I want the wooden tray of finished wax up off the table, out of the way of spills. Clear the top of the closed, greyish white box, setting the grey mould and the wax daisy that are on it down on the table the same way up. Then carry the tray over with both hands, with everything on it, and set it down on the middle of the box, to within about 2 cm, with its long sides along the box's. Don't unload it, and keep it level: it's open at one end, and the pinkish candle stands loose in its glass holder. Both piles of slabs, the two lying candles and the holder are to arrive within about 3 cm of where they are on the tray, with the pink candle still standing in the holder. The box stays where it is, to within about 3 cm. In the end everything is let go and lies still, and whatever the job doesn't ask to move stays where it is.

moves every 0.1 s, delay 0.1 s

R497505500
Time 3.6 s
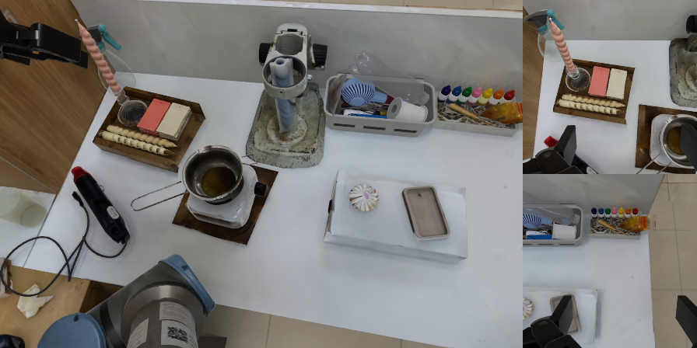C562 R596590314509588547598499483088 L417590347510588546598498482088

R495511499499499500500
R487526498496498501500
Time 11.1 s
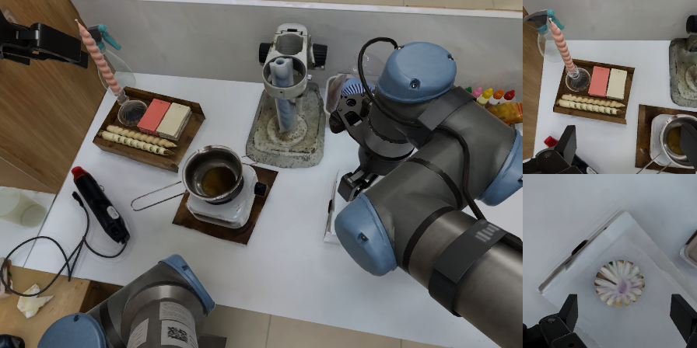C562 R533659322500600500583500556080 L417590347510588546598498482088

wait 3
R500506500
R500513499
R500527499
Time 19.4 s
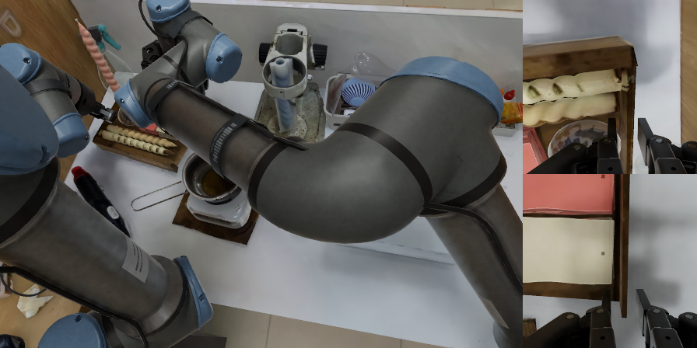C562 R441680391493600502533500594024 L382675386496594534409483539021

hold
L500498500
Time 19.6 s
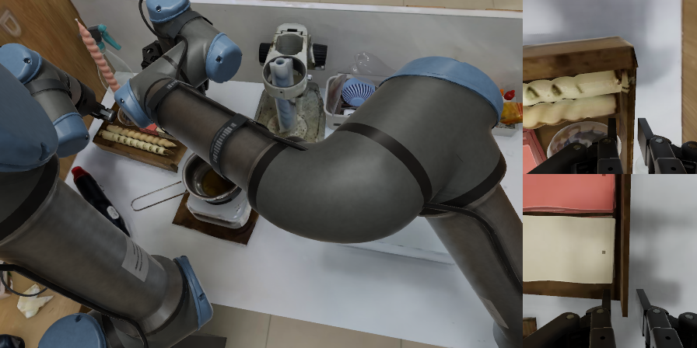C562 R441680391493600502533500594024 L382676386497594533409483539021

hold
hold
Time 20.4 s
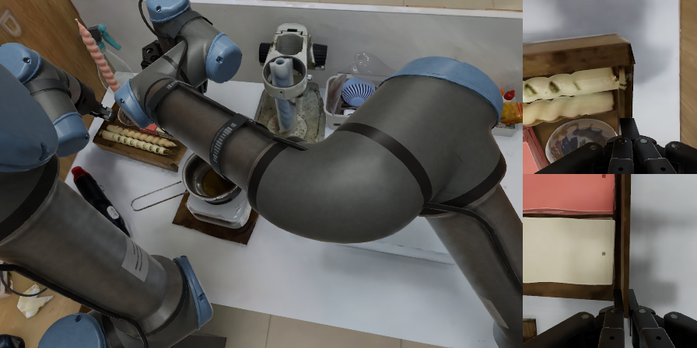C562 R441680391493600502533500594005 L382676387496594534409483539001

R500501500500500501495 L499501503
L500501503
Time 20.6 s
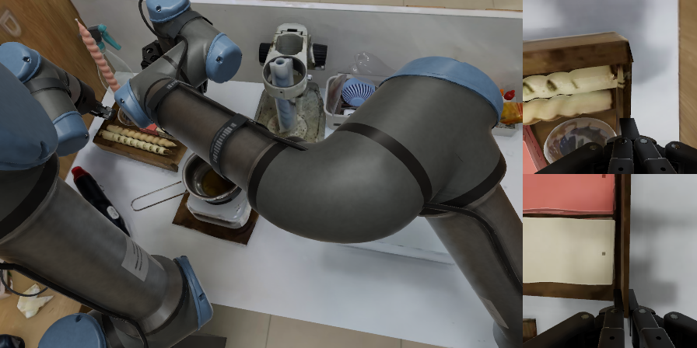C562 R441680391492600502533500594005 L382676387496594534409483539001

L500501503
R500500500 L500500500
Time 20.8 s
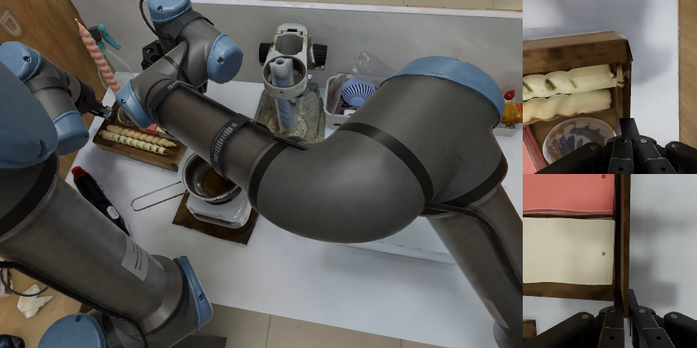C562 R441680391492600503533500594005 L382676388497594534409483539001

L500500500
hold
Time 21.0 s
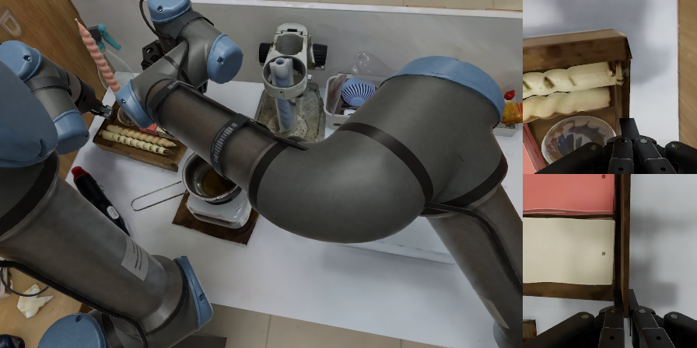C562 R441680391492600503533500594005 L382676388496594534409483539001

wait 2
L500500500500500500520
L500499501499500500520
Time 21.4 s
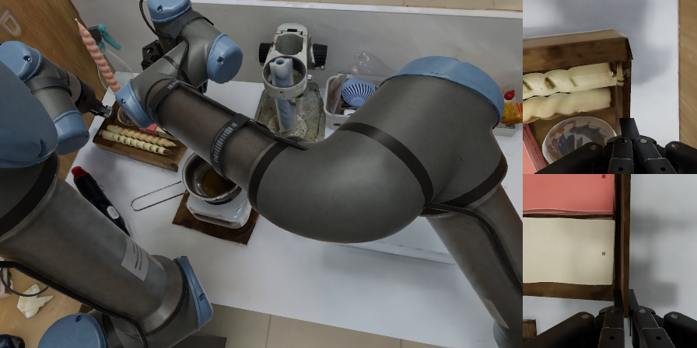C562 R441680391492600502533500594005 L382676388496594534409483539001

L500499501499500500520
L500500501499500500507
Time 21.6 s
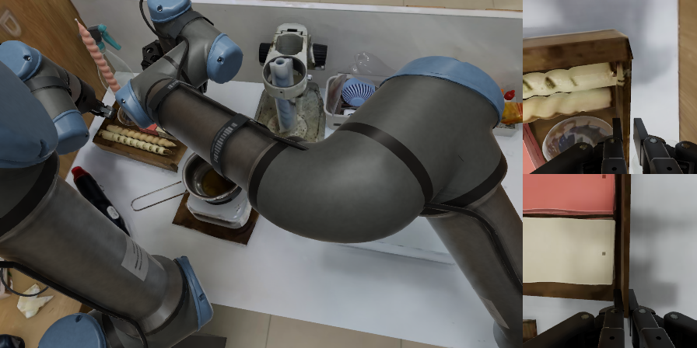C562 R441680391492600502533501594005 L382676388496594533409483539017

L500502500
L500503501
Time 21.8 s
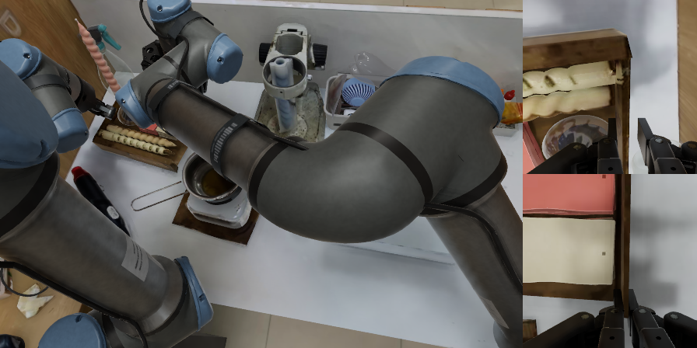C562 R441680391492600502533501594005 L382676388496594533409483539021

L500503501
L500503501
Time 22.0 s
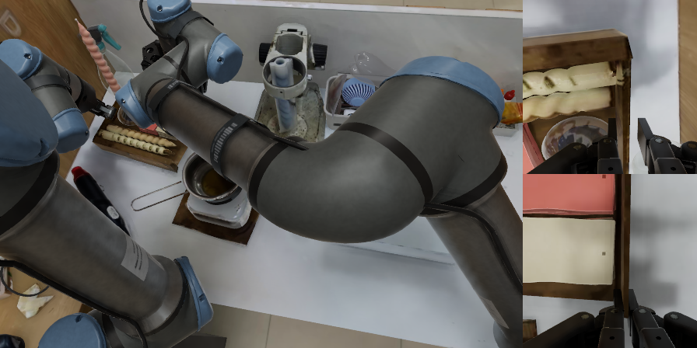C562 R441680391492600502533501594005 L382676388496594533409483539021

L500503500
L500500500
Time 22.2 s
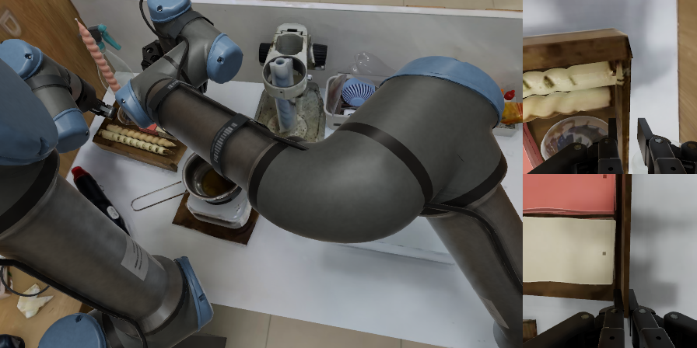C562 R441680391492600502533501594005 L382676389496594533409483539020

hold
hold
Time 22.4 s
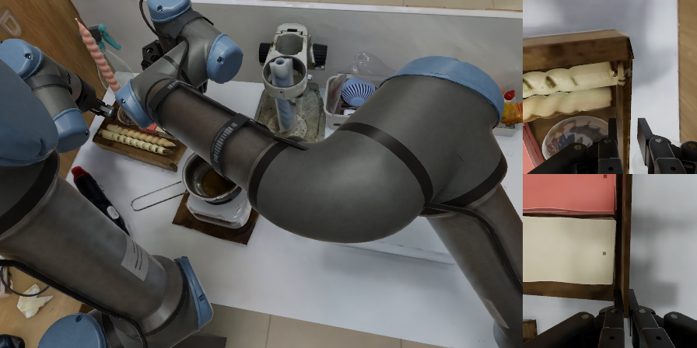C562 R441680391492600502533501594005 L382676388496594533409483539020

hold
hold
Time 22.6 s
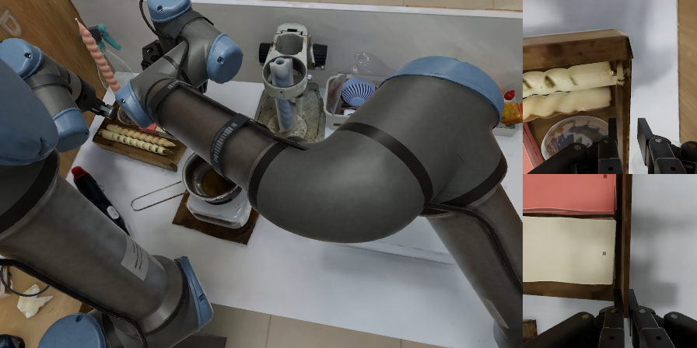C562 R441680391492600502533501594005 L382676389496594533409483539020

L500501501
L500502501
L500503501
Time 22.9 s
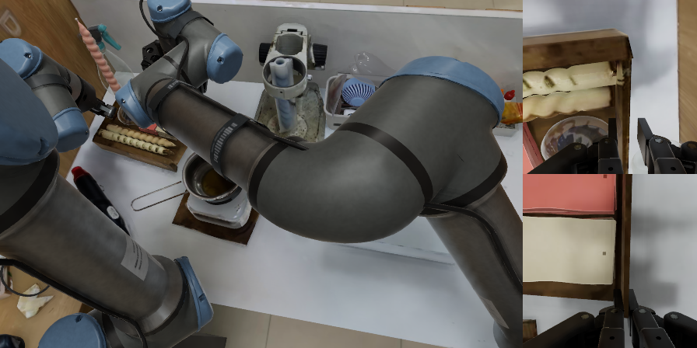C562 R441680391492600502533501594005 L382676389496594533409483539020

L500500500
L500500500
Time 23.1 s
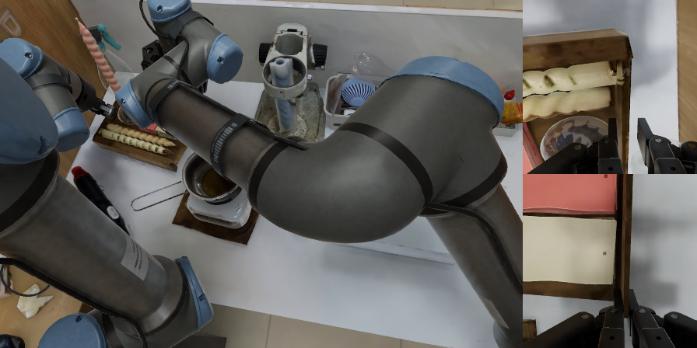C562 R441680391492600502533500594005 L382676389496594533409483539020

hold
hold
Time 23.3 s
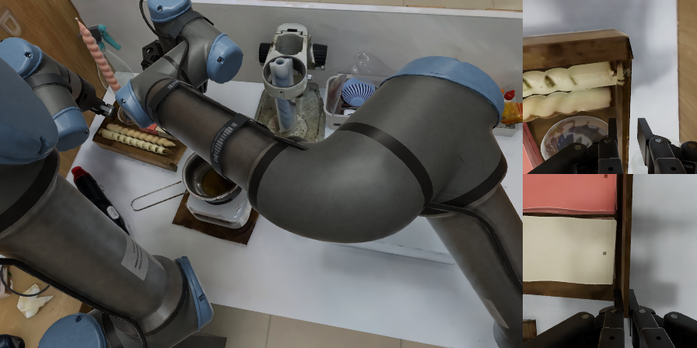C562 R441680391492600502533500594005 L382676389496594533409483539020

hold
hold
hold
L500501500
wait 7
L500504500
L500504500
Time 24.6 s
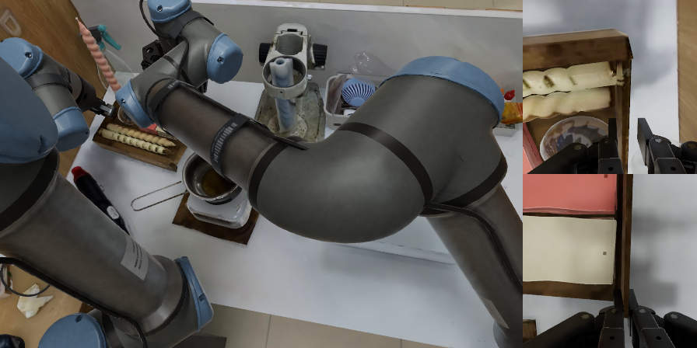C562 R441680391492600502533500594005 L382676389496594533409483539020

L500504500
L501502499
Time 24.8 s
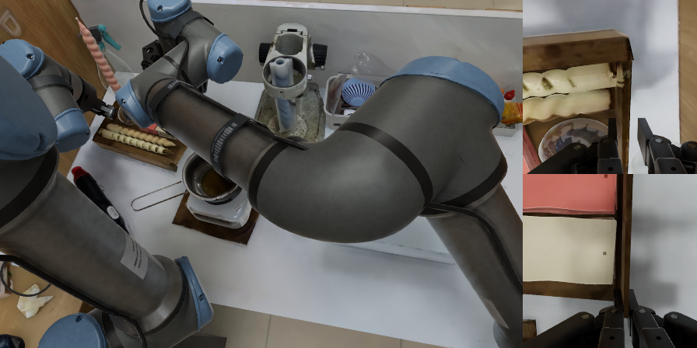C562 R441680391492600502533500594005 L382677389496594533409483539021

hold
hold
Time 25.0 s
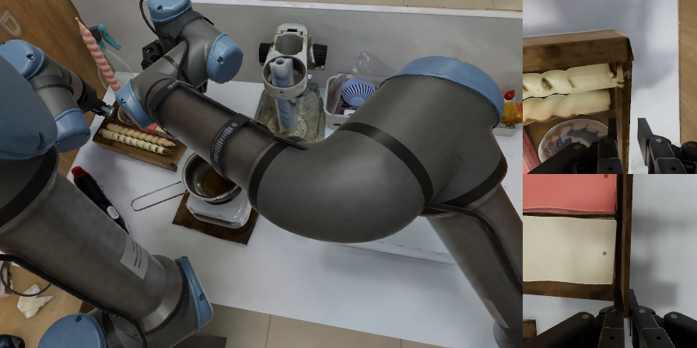C562 R441680391492600502533501594005 L382677389496594533409483539021

L501502499
L501502499
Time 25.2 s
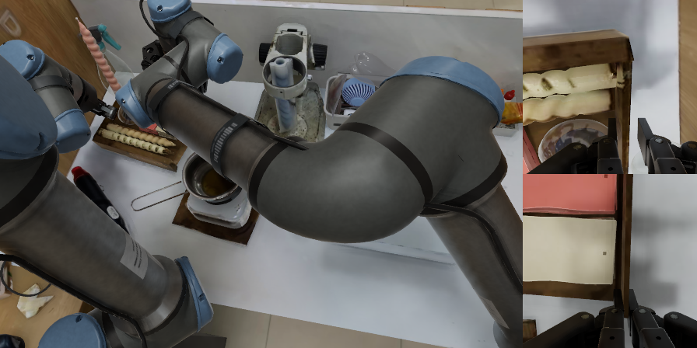C562 R441680391492600502533501594005 L382677389496594533409483539021

L501502499
L501502499
L501502499
L501502499
L501502499
L501502499
L501503499
L501503499
L501503499
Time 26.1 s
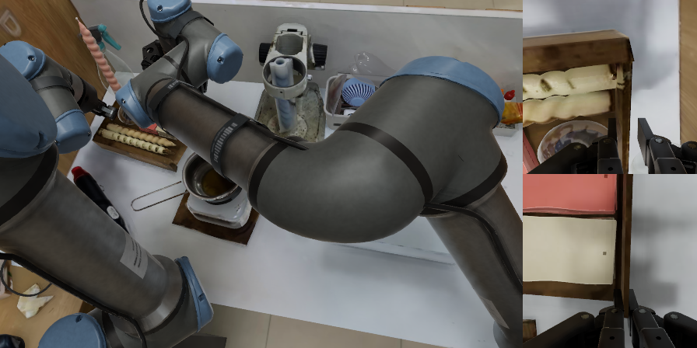C562 R441680391492600502533501594005 L382678389496594533409483539021

R501500500 L501503499
L501504500
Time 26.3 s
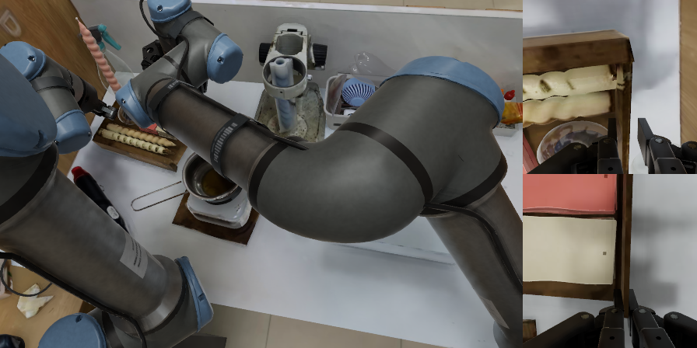C562 R441680391492600502533501594005 L382678389496594533409482539021

R501500499 L501504500
R501500499 L501504500
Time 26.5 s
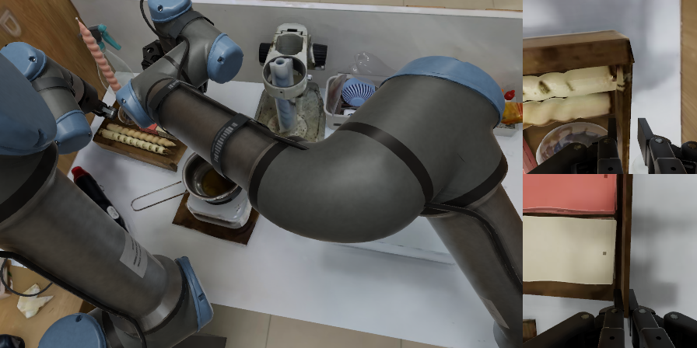C562 R441680391492600502533501594005 L382679389496594533409483539021

L501503500
R501500500 L501503500
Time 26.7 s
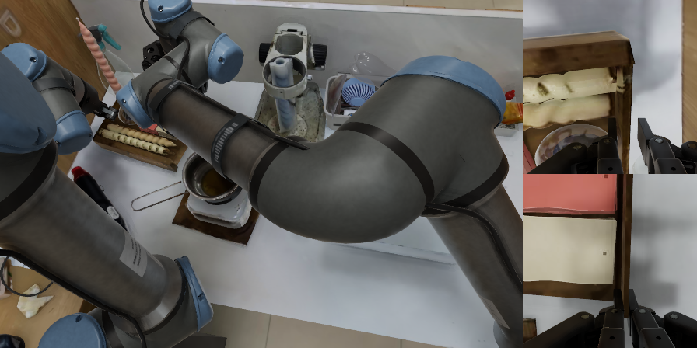C562 R441680391492600502533501594005 L382679389496594533409483539021

L501503500
L501502500500500500480
